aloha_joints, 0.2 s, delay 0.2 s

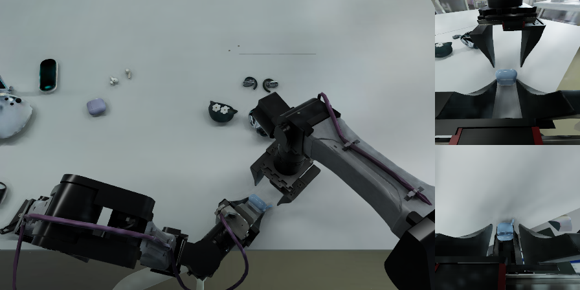R joints 51 136 118 -75 0 76, 249 -33 40, -4 -3 -100, -43 -90 4, 64. L joints -82 130 45 77 -58 -6, 201 -10 23, 91 -40 -6, -40 -91 0, 45. Camera 4 2 706, 42 16 -89, 35 -94 -1
[-1.431, 2.270, 0.794, 1.350, -1.011, -0.110, 0.52, 0.896, 2.371, 2.067, -1.314, -0.009, 1.335, 0.74]

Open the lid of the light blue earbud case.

[-1.432, 2.282, 0.787, 1.343, -0.995, -0.109, 0.32, 0.896, 2.326, 2.049, -1.308, -0.005, 1.335, 0.74]
